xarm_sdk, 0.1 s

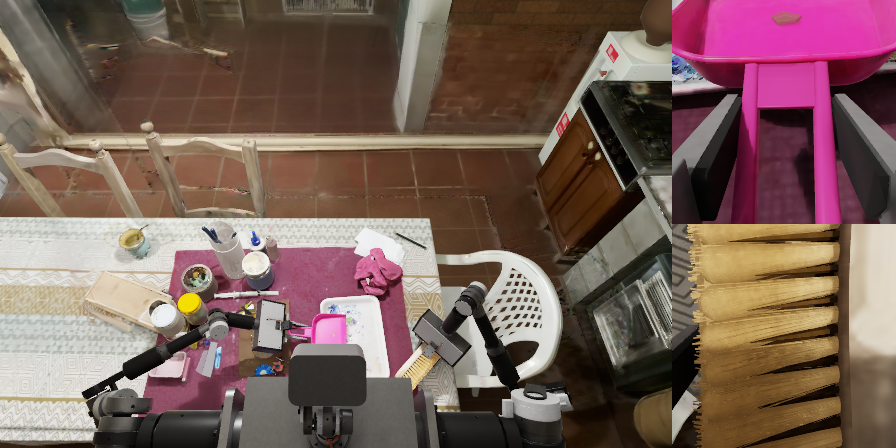R 269 -296 97, -16 17 -97, 72 70 1, 66. L 352 96 68, 3 -84 -54, -100 0 -6, 32. Camera -85 -9 1349, 56 0 -83, 0 -100 0
right.set_servo_cartesian([269.2, -295.6, 97.3, 179.6, -13.5, 134.3])
right.set_gripper_position(682)
left.set_servo_cartesian([352.2, 96.1, 67.9, -173.7, -56.9, -95.2])
left.set_gripper_position(333)

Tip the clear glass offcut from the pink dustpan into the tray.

right.set_servo_cartesian([268.0, -297.5, 96.4, 179.5, -13.5, 134.4])
right.set_gripper_position(564)
left.set_servo_cartesian([352.4, 94.3, 68.0, -173.9, -56.9, -95.0])
left.set_gripper_position(226)
